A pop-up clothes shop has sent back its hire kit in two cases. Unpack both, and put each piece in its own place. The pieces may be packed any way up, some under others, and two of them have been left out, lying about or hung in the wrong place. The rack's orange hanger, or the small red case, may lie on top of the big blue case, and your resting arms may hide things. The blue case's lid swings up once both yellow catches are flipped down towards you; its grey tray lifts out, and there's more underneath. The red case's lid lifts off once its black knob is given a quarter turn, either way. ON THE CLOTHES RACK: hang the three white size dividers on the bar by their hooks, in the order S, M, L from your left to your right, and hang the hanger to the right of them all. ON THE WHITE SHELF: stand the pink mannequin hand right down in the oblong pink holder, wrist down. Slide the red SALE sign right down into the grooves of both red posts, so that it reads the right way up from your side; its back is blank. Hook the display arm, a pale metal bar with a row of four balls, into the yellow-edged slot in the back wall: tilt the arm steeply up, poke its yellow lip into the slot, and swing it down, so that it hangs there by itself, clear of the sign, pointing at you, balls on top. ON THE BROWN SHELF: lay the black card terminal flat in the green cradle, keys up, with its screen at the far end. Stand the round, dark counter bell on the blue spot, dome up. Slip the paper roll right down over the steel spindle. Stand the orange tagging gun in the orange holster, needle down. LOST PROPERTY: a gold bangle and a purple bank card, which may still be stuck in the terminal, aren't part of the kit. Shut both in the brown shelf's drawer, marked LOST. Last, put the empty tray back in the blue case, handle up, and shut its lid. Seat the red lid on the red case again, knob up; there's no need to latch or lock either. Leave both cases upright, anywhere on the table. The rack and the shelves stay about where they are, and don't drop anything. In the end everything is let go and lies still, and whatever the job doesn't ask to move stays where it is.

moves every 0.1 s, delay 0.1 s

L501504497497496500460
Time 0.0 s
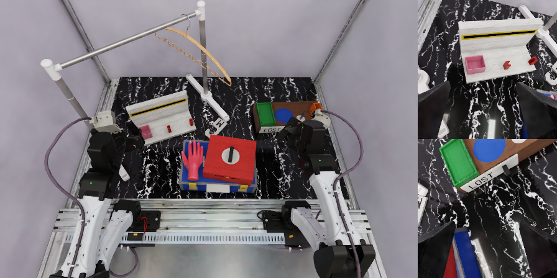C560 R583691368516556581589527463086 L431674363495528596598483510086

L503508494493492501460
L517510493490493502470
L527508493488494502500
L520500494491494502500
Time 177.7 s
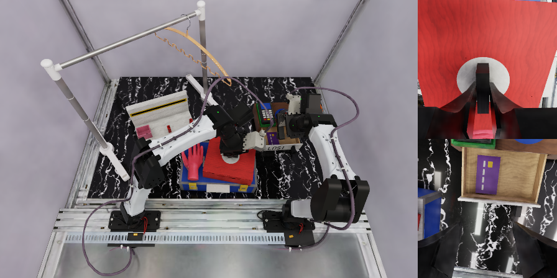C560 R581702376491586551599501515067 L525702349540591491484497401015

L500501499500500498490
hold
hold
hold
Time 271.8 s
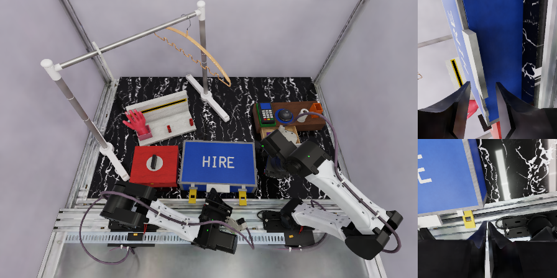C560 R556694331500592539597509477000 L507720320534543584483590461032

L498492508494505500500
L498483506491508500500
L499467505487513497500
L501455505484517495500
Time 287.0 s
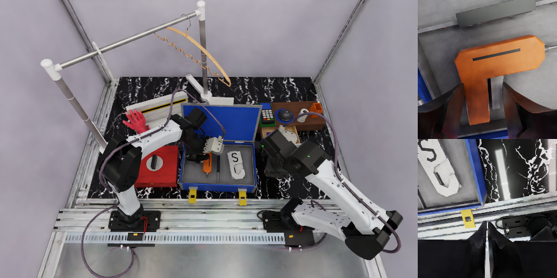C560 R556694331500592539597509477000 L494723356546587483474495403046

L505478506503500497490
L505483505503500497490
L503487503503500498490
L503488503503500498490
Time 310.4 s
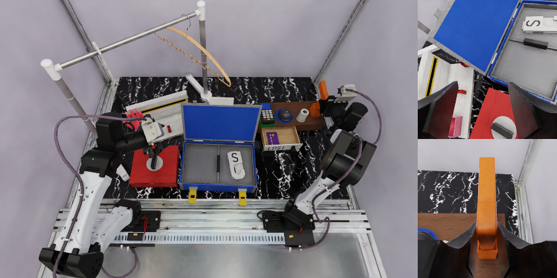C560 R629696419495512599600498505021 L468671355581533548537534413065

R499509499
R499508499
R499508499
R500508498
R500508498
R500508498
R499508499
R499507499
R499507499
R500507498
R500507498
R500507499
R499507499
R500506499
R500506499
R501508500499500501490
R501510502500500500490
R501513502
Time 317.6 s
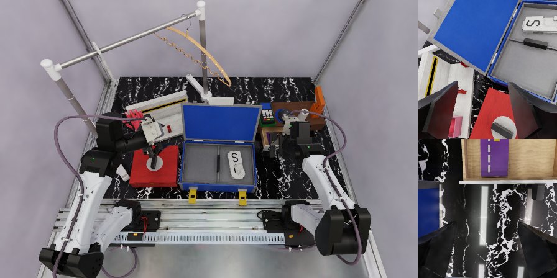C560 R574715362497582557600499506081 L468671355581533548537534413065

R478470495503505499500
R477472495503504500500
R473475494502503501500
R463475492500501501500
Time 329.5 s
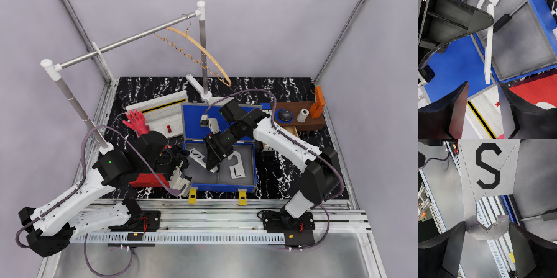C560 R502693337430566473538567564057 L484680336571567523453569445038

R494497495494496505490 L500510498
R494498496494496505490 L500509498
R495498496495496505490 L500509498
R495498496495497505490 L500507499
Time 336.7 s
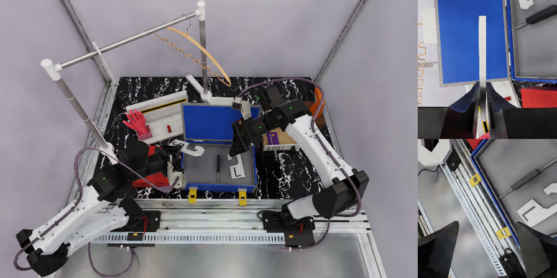C560 R526679346428569500552555566076 L478677345578536550494585448008

R543505511511514490500 L471467519509480477494
R532505508508509491500 L472465519510480476494
R524508506505506492500 L471466519510480476494
R515512504501503493500 L470467519510479475494
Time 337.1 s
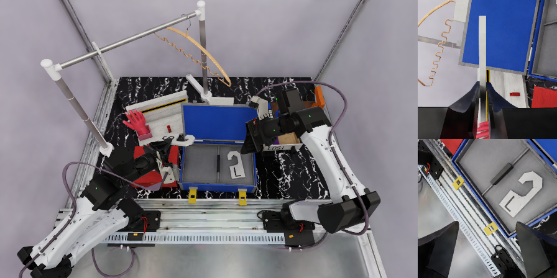C560 R536677349431570517562545564076 L470669349574516565519588457008

R510513502499502494500 L468465518510479474494
R508512501499501495500 L467464517510479474494
R507511501499501495500 L465463516511479473494
R507511502499501495500 L464462516511479473494
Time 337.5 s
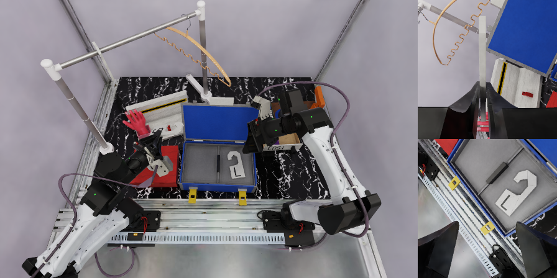C560 R536677349432571518563544564076 L462661354563497578543585469008

R507510502499501495500 L463463515512479473494
R506509502499501496500 L461463513512478472494
R504507501499501497500 L461464512512479472494
R503505500 L460465510512479472494
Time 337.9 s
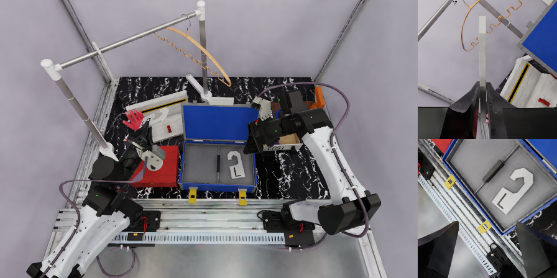C560 R538679349434573518565542563076 L454652358546478586563576485008

R501503500 L459465510512479472494
L460469511511479472494
L461472512511479472494
L460474511511479472494
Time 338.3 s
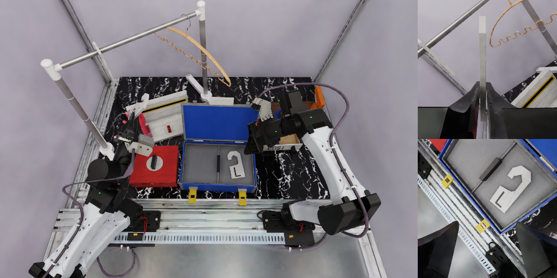C560 R538680349435574518565542563076 L446644361527463589577564502008

L459474509511480472494
L459474507511480472494
L459473505512480472494
L460470504513481472494
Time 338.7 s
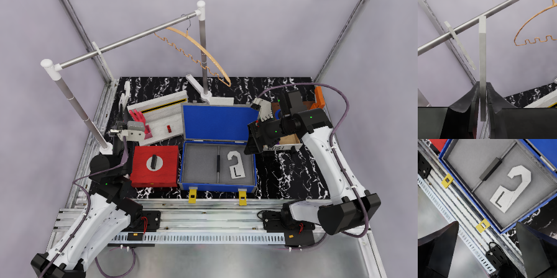C560 R538680349435574518565542563076 L436638366500455589586545523008

L459466502514481472494
L458464499515481472494
L460464498515481472494
L465469500514483474494
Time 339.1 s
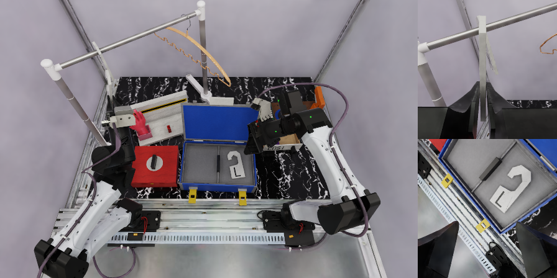C560 R538680349435574518566542563076 L428632370478451584588528539008

L469473502512486476494
L474481505509490482494
L478486505507493486494
L482490506506495489494
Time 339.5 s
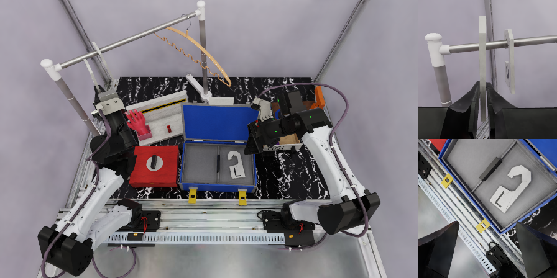C560 R538680349435574518566542563076 L419624373458450575584508553008

L487492506505497492494
L491494505504498493494
L491495504504499495494
L491494503504499496494
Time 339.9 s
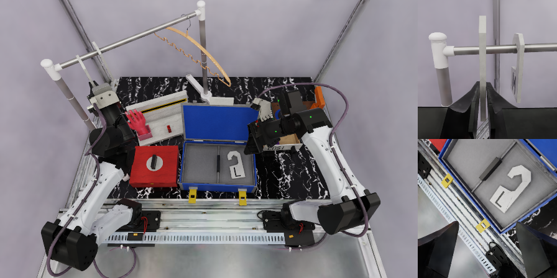C560 R538680349435574518566542563076 L417624376454451574583505555008

L490494504503498497494
L492493504503499497494
L496493503503500498494
L498494502503501498494
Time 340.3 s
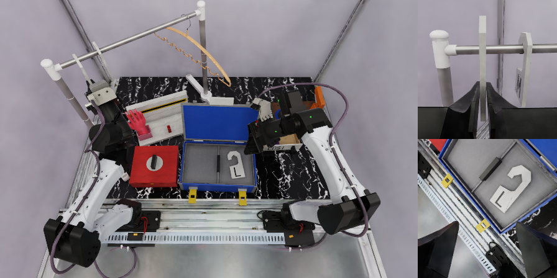C560 R538680349435574518566542563076 L414624377451451572581503558008

L500495501502501499494
L500494501503501499494
L500494501
L500494501
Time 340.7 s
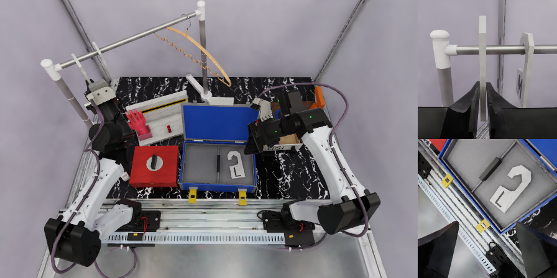C560 R538680349435574518566542563076 L414624378451452572581503558008

L500494499503501499494
L500494498503501499494
L500496498
L500497498
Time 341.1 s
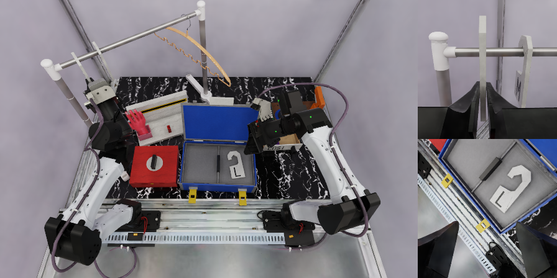C560 R538680349435574518566542563076 L414623378451451572582502557008

hold
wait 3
L498500504500501500494
L497500509500502500494
L495500512
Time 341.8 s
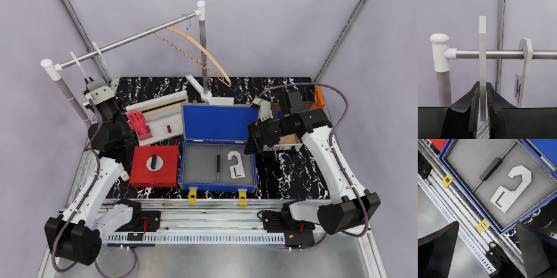C560 R538680349435574518565542563076 L413622378451449571582500557008

L495503516498502500494
L496506519497503501494
L495507520496502501494
L495507519496502501494
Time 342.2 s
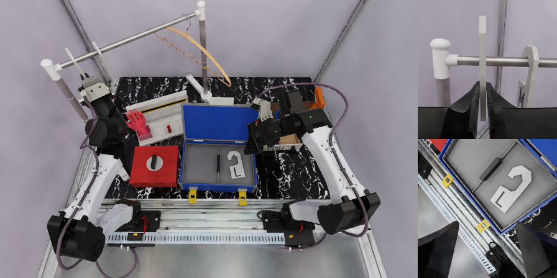C560 R538680349435574518565542563076 L410621381451448570582499557008

L495506519497502500494
L494506517497502500494
L493506516
L494508513498501500494
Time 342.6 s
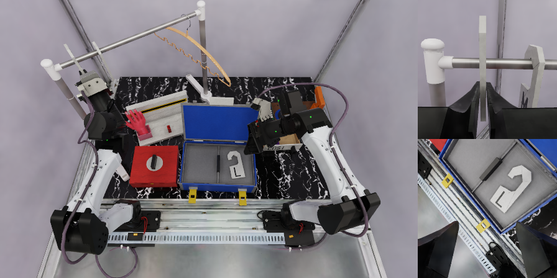C560 R538680349435574518565542563076 L408621385452449571583500556008

L495511512
L498515509499500500494
L499516506
L499517504
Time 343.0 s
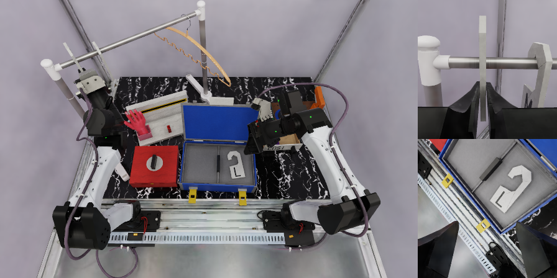C560 R538680349435574518565542563076 L406622387452448571583499556008

L500520504
L500523505496500500494
L500524506495500500494
L500526506494500500494
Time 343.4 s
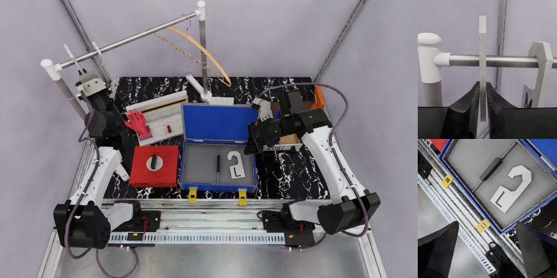C560 R538680349435574518565542563076 L406624387452448570583499556008

L499523506495499500494
L499520505496499500494
L499516504497499500494
L499516504496499500494
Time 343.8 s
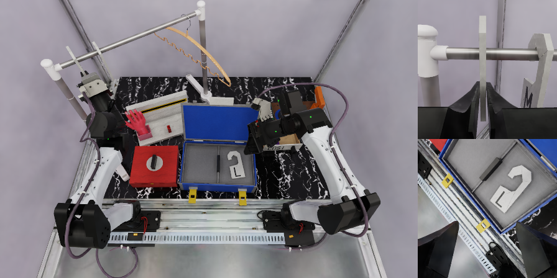C560 R538680349435574518565542563076 L406625387452448571583499556008

L499517504496499500494
L499517505495499500494
L499515504496499500494
L499510503
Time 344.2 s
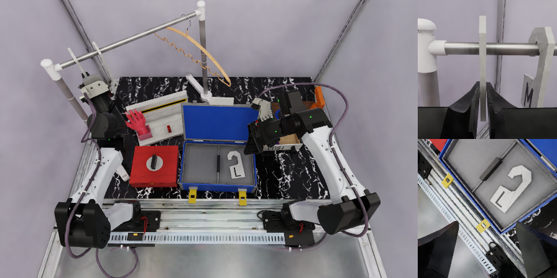C560 R538680349435574518565542563076 L407628388452450572583501556008

L499505501
L499502500
hold
hold
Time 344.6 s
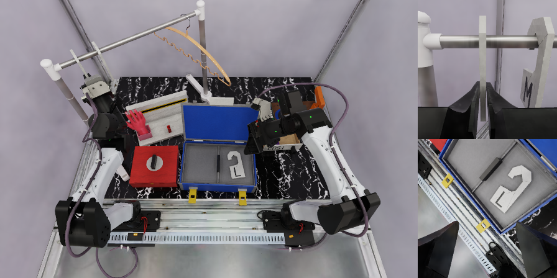C560 R538680349435574518565542563076 L407629388452450572583501556008

R501504503500505497506 L499501499499499500518
R502508507500511494506 L499501499499499500518
R501516506500518489500 L498501499499499500517
R501524503500523485500 L498500498500498500500
R500529498500526482500 L501502491
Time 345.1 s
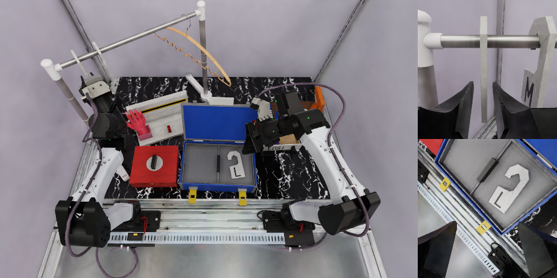C560 R537684349442579521573539556081 L406629388452450572583501556025

R502529497502528481500 L504504484500497500500
R502530498502529481500 L511507476
R503531498502530481500 L517505470
R502531498502530481500 L517503473502500499500
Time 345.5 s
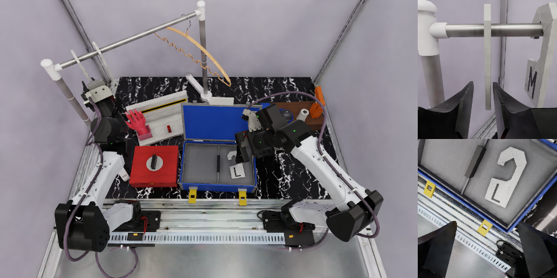C560 R534693344461588526587526541081 L409633384451452572582502557025

R502531498503529481500 L513502478
R500531500503526482500 L506501488501500499500
R499532501503524483500 L504501495
R502522505504518487500 L502500498
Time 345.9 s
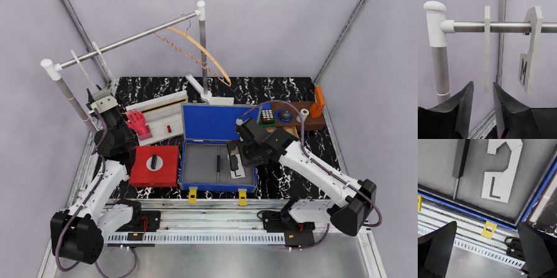C560 R531702340480593529596513524081 L412634379450451572582501557025

R504520506505514490500 L502499499
R506518507505510493500 L503499499
R505519506505508493500 L503499499
R503519505504505493500 L502499499
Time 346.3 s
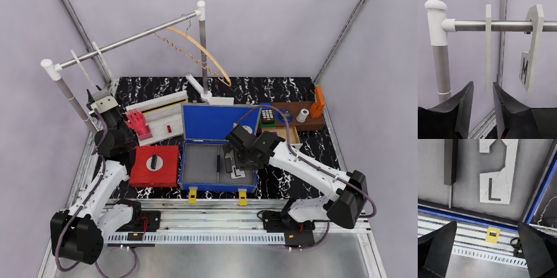C560 R530707339488595530598507516081 L412634379450451572582501557025

R503515506505504494500
R505513506504503495500
R508512506504503495500
R509512505504502494500
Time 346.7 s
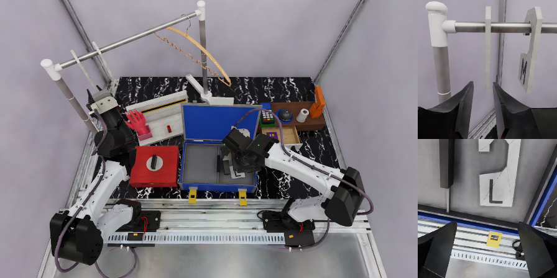C560 R529710339490595530599506515081 L412633378450451572582500557025

R510514504503502494500
R510513504503502494500
R509510505504502494500
R508507505504502495500
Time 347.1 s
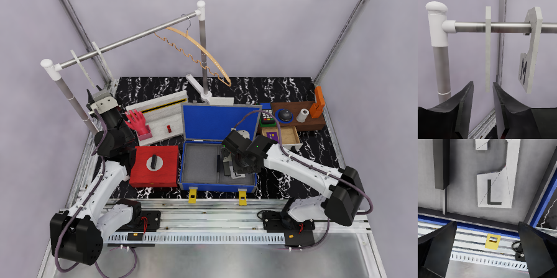C560 R530712338491595529599505515081 L412633378450451572582501557025

R508505506504502495500
R508505505504502495500
R508505505504502495500
R508505505504502496500
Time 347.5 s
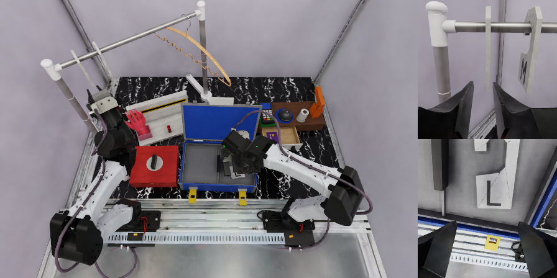C560 R531713339492595530599503515081 L412633378450451572582501557025

R505503504503501497500
R503501503502501498500
R501499502
hold
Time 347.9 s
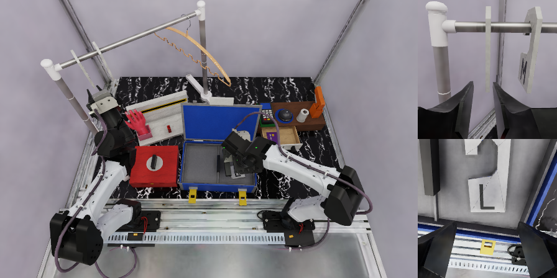C560 R532714340496594533599500514081 L412633378450451572582501557025

hold
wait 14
R496504502501500502500
R494510505502500503500
R494514505
